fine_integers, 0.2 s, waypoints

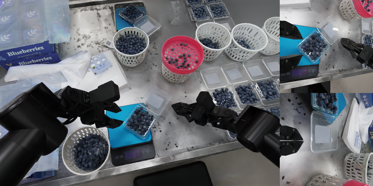R 375 22 45, 55 54 -64, 70 -71 0, 0. L 339 277 189, 0 -50 -86, -100 0 0, 39. Camera 135 249 826, 40 -10 -91, -21 -98 1
37549,2249,4504,-23939,-9761,-11173,0,33880,27728,18901,19251,-19247,5180,3863

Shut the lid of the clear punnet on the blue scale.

38274,2948,4104,-24029,-9640,-11256,0,33955,27734,18878,19250,-19277,5173,6712
